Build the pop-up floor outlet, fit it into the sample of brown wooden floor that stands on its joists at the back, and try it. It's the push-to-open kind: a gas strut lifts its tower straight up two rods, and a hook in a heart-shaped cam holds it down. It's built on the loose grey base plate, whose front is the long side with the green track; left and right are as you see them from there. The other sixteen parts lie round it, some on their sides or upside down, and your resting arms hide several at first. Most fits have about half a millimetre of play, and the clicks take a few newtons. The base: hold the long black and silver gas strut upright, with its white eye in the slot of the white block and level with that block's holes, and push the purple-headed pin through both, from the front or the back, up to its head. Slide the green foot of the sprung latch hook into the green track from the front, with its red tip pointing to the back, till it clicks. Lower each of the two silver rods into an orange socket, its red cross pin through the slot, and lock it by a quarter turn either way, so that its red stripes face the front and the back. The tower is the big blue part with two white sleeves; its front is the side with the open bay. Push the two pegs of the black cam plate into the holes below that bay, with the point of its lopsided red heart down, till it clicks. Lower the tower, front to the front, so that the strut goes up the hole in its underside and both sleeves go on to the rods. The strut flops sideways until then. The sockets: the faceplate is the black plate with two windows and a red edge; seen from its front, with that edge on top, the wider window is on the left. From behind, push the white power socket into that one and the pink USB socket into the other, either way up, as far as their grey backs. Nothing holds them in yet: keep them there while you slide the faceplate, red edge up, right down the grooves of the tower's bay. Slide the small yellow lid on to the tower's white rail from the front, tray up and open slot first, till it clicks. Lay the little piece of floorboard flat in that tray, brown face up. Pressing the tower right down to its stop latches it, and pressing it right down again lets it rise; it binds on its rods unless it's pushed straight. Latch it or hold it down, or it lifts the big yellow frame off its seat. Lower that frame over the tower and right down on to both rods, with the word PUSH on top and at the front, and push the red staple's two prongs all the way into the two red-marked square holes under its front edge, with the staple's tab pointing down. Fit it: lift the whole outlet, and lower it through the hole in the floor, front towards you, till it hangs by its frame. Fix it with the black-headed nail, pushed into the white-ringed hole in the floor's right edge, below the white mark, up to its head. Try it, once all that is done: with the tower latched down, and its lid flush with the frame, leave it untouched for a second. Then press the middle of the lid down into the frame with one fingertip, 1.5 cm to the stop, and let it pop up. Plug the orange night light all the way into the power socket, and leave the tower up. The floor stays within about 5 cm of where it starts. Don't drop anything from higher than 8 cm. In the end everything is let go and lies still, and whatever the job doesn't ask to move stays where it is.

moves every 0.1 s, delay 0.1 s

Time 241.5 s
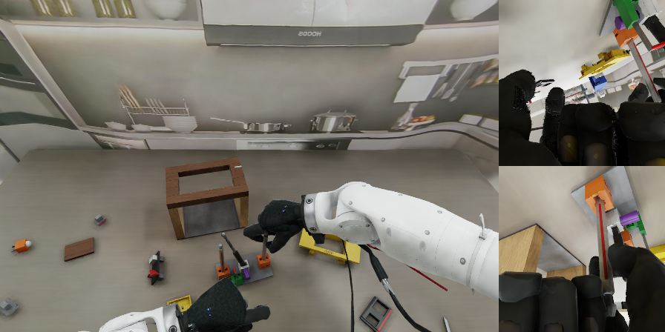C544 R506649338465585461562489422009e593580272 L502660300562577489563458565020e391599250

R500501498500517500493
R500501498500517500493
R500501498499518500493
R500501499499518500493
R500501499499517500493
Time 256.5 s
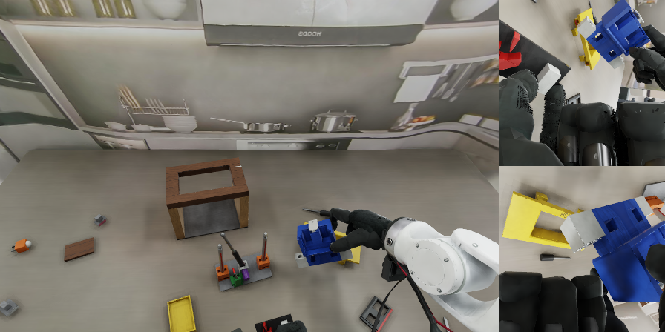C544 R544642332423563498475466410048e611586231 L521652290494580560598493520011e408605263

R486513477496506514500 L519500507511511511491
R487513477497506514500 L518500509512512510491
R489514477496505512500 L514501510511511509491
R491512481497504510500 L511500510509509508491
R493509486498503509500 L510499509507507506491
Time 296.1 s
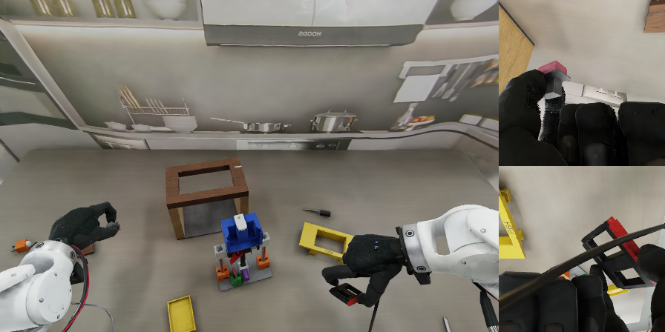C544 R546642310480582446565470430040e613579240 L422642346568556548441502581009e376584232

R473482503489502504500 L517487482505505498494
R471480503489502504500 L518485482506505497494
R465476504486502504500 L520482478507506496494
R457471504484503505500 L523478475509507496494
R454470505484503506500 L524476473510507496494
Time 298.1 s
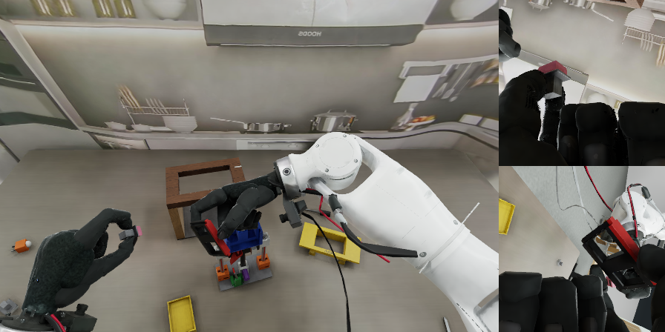C544 R482602314451492413571438466040e579592274 L454596310588510546462456581009e371571224

R486497501490502503500 L514485492508502498494
R492499501493501502500 L509492496505501498494
R494499501494501502500 L510494497505501499494e506516493
R495500500494501502500 L510495498504500499494
R495500500493502502500 L508495499504500499494
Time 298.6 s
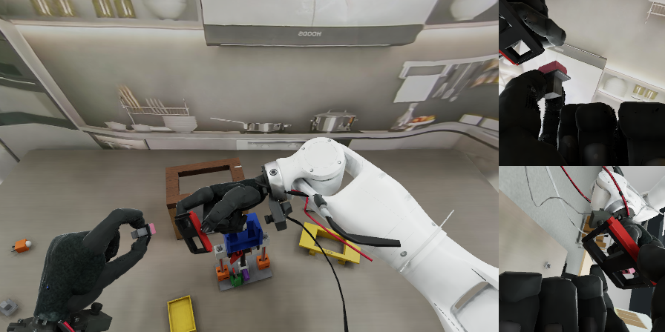C544 R477601314450477416573438473040e574595275 L461591307590503544464447577009e374578222

R495500501493502502500 L509495499504501499494
R494500501494501502500 L510496499504501499494
R497500500497501501500 L506497499
R497500500496501502500 L504501502
R496500500494501502500 L504504504
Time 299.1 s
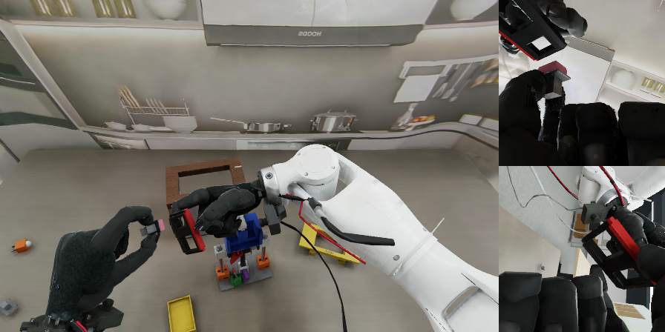C544 R475601314449468420575438477040e572597274 L464589307590500543464444575009e376584221

R495501500493501502500 L504505505
R495501500494501502500 L504504505
R495501501494501502500 L505504505
R496500501494501502500 L505504504
R498501500496501501500 L503503502
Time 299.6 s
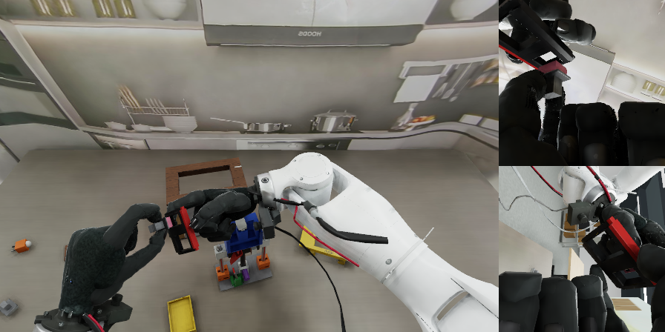C544 R472601314449457425577439483040e570599273 L466591310590500544464444574009e378587221

hold
hold
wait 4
L502500501
L504500502499499500494
L503500502
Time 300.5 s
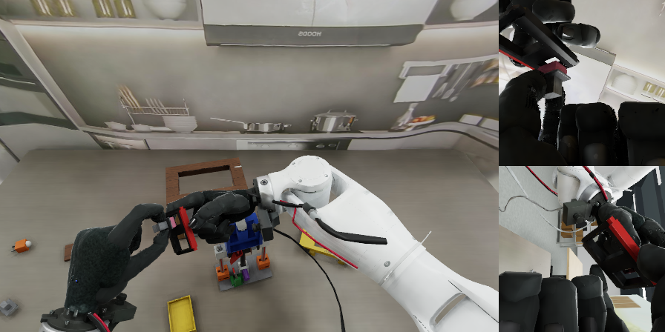C544 R472601314449456426577438484040e570599273 L467592310590501544464444575009e379589221

hold
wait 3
L500499500
L500498500501500498494
hold
hold
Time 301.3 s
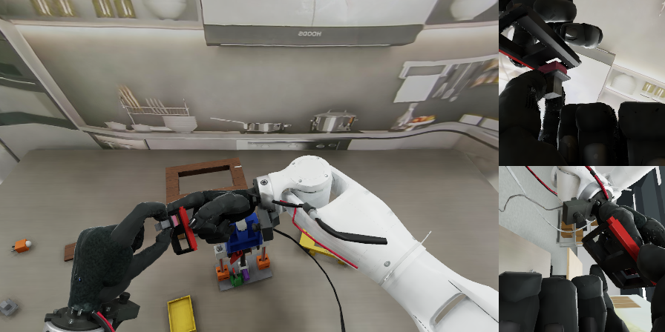C544 R472601314449456426577438484040e570599273 L468591311590499544463445574009e380590221

hold
hold
L500501501
L501501502
L502501502
L502502502
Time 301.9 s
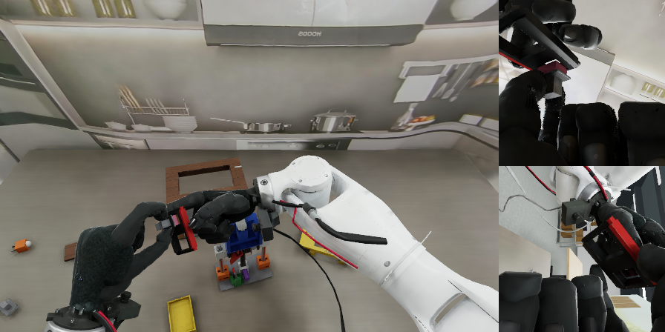C544 R472601314449456426577438484040e570599273 L468591311590498544462444574009e381591221

L501502501
hold
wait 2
L501502501
L502502502
L502503503
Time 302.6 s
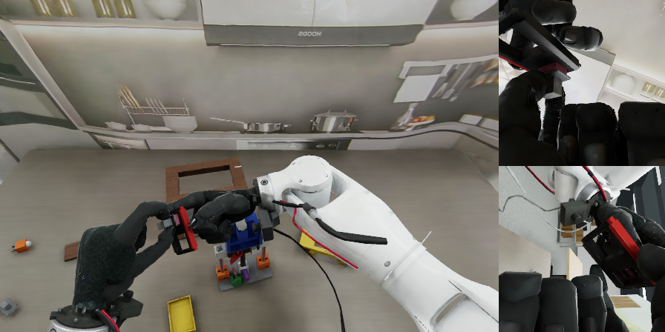C544 R472602314449456426577438484040e570599273 L468592312590498544462444574009e381592221

L502504503
L502504503
L502504503
L501503502
L501502501
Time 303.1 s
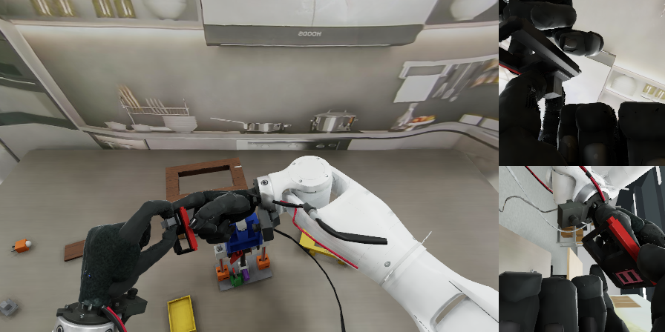C544 R472602314449456426577438483040e570599273 L469593313590498544462444574009e382594222

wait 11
L500502500499500501514
L500502500499500501514
L500502500499501501509
hold
hold
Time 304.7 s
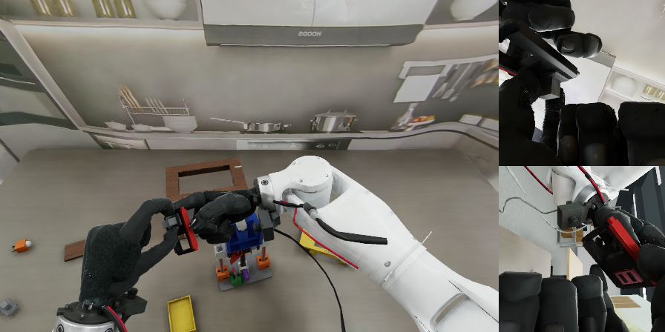C544 R472602314449456426577438484039e570599273 L469593313590499544463444574017e381592222

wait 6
L492496492500500499506
L484491485501500499506
R502501501 L475499487498497501500
R502502502 L469509492494495502500
R502502501 L471512494494496502500
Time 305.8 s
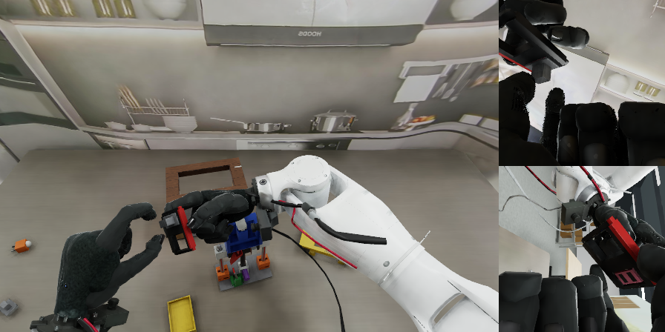C544 R472601314449456426577439484039e570599273 L460594309588501548460448575022e377584220

R501501501 L473515496493496502500
L472518499492494501500
L472519500492494502500e494481497
L482512500495496502500
L481513500495496501500
